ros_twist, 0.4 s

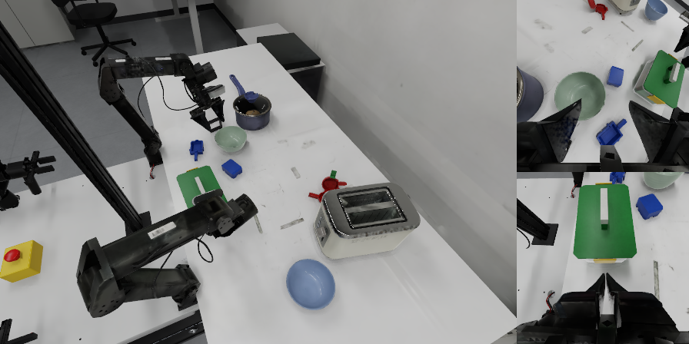R 149 -162 84, -5 57 -82, 100 7 -1, 0. L 269 209 142, 22 -57 -79, -78 -59 21, 81. Camera 123 -568 798, 24 58 -78, 92 -39 0

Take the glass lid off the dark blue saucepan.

right_twist: {linear: {x: 0.000, y: 0.000, z: 0.000}, angular: {x: 0.00, y: 0.00, z: 0.00}}
right_gripper: {position: 0.000}
left_twist: {linear: {x: 0.092, y: 0.065, z: 0.025}, angular: {x: 0.09, y: -0.04, z: 0.08}}
left_gripper: {position: 0.082}
